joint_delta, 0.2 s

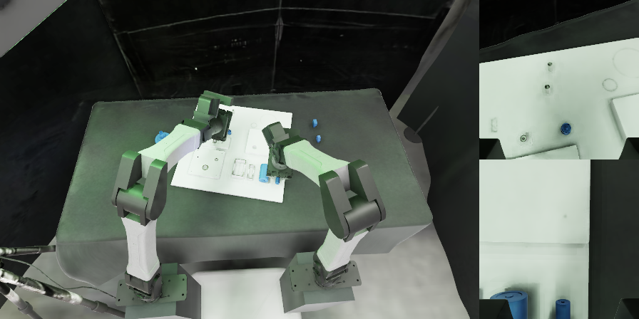R joints 18 98 61 -34 11 29, 319 -156 21, 36 -7 -93, -22 -98 -1, 29. L joints -25 118 88 -13 1 1, 487 27 69, 66 -32 -68, -43 -90 0, 32. Camera -117 -12 889, 51 -2 -86, -7 -100 -2

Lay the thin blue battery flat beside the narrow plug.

R500500500500500500499 L489522541462495490499
